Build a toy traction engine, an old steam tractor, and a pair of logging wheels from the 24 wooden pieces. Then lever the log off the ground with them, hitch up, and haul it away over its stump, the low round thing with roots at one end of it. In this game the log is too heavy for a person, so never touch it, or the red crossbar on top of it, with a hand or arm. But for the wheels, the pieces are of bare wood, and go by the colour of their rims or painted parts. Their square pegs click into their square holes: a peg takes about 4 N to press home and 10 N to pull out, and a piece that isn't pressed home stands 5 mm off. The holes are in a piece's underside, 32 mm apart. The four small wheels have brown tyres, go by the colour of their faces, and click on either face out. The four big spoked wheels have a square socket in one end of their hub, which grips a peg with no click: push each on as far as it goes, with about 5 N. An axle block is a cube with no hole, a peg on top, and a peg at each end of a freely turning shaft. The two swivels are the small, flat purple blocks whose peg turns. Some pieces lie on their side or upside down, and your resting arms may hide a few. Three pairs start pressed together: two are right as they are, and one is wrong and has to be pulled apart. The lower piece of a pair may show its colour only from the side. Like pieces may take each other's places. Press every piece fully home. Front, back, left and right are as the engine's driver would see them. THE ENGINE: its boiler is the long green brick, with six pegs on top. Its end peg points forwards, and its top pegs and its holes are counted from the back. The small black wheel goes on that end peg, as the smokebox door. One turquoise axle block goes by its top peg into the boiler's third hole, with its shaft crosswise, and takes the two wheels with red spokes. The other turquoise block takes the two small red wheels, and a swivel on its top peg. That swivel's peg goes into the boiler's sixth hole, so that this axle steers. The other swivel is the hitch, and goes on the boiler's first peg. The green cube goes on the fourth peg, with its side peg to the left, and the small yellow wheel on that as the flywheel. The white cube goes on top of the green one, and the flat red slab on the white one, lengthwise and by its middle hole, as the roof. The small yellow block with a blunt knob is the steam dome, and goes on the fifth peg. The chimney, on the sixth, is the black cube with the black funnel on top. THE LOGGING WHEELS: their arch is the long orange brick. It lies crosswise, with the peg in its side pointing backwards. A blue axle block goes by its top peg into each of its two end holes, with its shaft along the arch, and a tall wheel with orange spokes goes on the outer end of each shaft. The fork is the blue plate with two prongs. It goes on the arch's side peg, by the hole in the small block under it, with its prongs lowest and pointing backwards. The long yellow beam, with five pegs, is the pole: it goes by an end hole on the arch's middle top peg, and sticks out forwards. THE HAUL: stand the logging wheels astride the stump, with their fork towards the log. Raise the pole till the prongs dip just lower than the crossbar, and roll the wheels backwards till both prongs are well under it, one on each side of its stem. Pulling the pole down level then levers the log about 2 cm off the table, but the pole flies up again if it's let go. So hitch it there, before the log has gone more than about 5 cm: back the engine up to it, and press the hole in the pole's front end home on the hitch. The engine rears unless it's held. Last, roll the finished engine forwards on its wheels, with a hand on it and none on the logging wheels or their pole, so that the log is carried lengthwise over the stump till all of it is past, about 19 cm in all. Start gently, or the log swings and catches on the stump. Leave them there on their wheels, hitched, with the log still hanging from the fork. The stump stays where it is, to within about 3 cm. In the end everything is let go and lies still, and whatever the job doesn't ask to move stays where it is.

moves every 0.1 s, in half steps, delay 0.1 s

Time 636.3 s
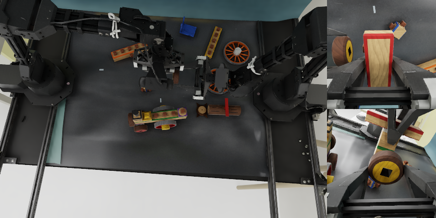C574 R509668330400500499499463593051 L499662335494600501401493509031

R492506504
R496508504
R496506504
R496506502
